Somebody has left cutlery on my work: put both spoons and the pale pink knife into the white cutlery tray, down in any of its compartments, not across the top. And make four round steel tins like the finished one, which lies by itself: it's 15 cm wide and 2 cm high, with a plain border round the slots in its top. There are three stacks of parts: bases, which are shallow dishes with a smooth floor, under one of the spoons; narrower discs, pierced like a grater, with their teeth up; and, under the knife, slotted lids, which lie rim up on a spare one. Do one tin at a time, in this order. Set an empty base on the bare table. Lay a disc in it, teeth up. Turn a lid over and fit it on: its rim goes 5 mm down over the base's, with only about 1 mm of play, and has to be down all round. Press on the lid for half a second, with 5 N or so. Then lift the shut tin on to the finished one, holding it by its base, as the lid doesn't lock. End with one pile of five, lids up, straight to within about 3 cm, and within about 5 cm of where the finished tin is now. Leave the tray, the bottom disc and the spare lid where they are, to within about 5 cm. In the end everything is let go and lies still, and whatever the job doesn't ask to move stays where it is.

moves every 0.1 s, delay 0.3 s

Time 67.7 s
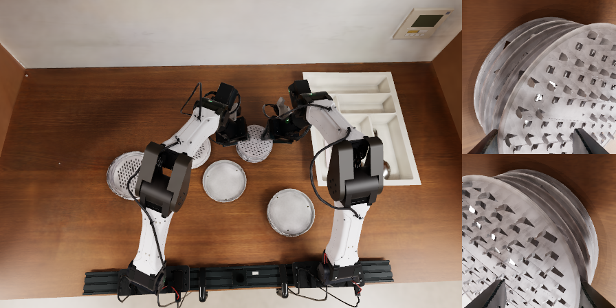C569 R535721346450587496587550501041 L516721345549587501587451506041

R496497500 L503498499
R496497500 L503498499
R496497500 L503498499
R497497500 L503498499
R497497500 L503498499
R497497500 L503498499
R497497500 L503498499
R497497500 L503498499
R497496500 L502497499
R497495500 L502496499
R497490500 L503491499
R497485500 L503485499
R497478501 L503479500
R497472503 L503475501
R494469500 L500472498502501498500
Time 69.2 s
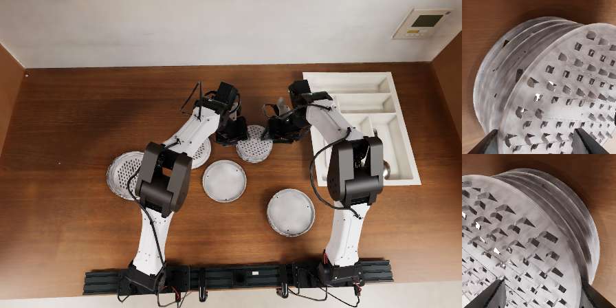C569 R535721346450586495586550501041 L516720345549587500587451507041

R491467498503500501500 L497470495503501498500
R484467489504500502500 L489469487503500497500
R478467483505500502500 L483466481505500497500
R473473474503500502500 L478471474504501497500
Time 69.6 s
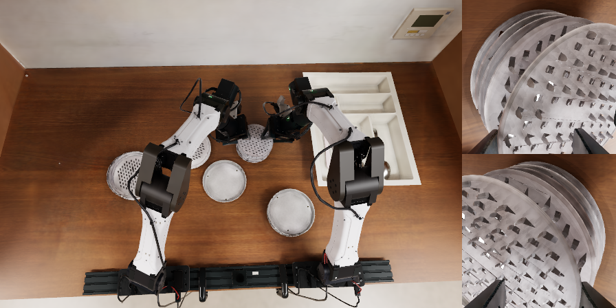C569 R534717344450586493587550500042 L516717344548588497588453508041

R472482470 L477480473504501497500
R474490469 L478489472503502497500
R475494469 L478492472503502497500
R475496469 L478494472503503497500
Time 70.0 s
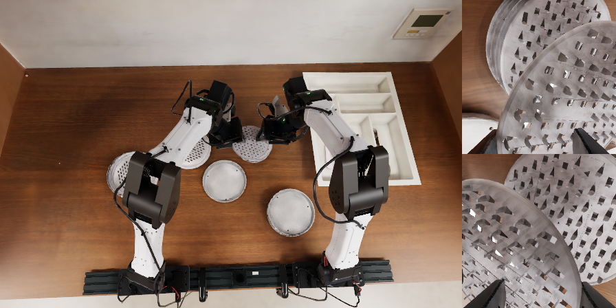C569 R527710339450586496586550503042 L510710337548588499587452509041

R474497469 L478496472503503497500
R476501470 L480499473503503496500
R477503472 L481502474504503496500
R485500480 L489499483503503496500
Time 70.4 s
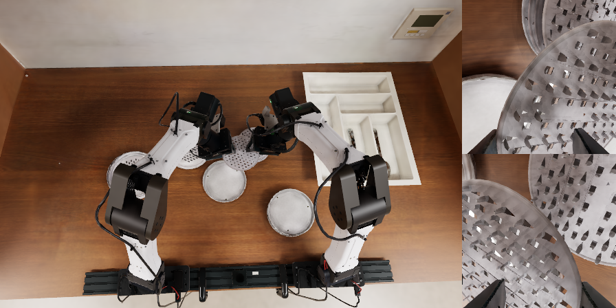C569 R519712330450587495587550503042 L502711328547588499588453510041

R487501483 L491500485503503496500
R489502486 L493501488504502495500
R487504484 L491503486503502495500
R490500488 L494499489503502495500
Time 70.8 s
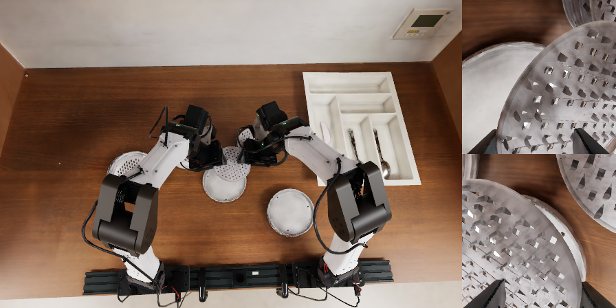C569 R514715323451587495587549502042 L497715322547588499588453509042

R492498491 L496497491503502495500
R493498493 L497497493503502495500
R493498493 L497497493503502496500
R494498493 L498497493503502496500
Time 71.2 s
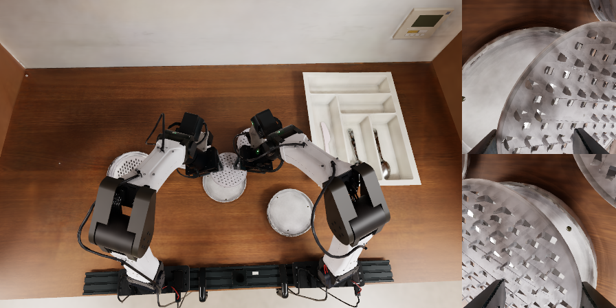C569 R512719320451587494587549501042 L494718318547588499588453509042

R494498494 L498497494503501495500
R494496496 L499495496503501495500
R494496496 L499495496503501495500
R494496496 L499495496503501496500
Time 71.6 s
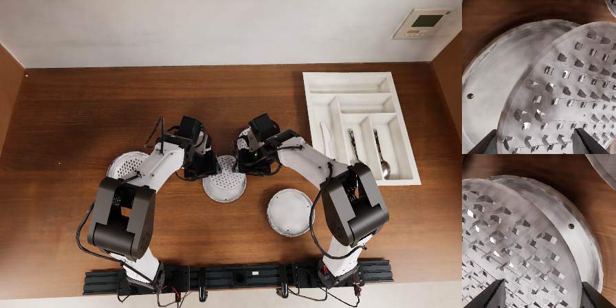C569 R511721318451587494587549500042 L493721316547588498588453508042

R495495496 L499494496503501496500
R495494497 L499493497503501496500
R495493498502499502500 L500492498503501496500
R496493498502499502500 L500492498503501496500
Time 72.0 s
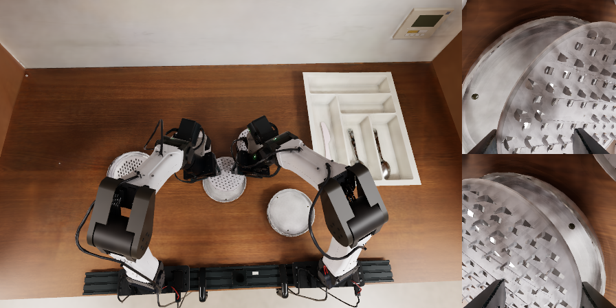C569 R510722317451587495587549500042 L492722316547588498588453508042

R496493498502499502500 L500492498503501496500
R496493498502499502500 L500492498503501496500
R496493498502499502500 L500492498503501496500
R496493498 L500492498503501496500
R495494498502499502500 L499493497503501496500
R495496497 L499495496503501496500
R494498497502499502500 L498499495503501496500
R494499496 L497501495503501496500
R493500496 L497501494502501496500
R494498497 L497499494502501497500
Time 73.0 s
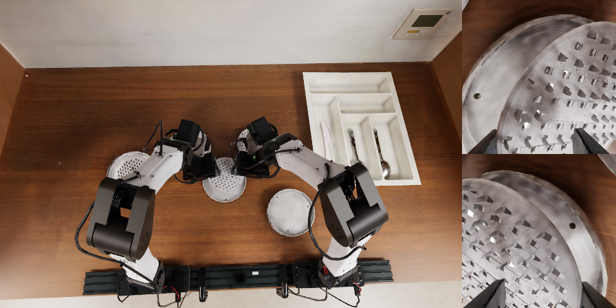C569 R510723317451587495587549501042 L492722316547588499588453508042

R493500497 L497499495502501497500
R493502496 L497500495502501497500
R493502496 L497500494501501497500
R494502496 L498499494501501497500
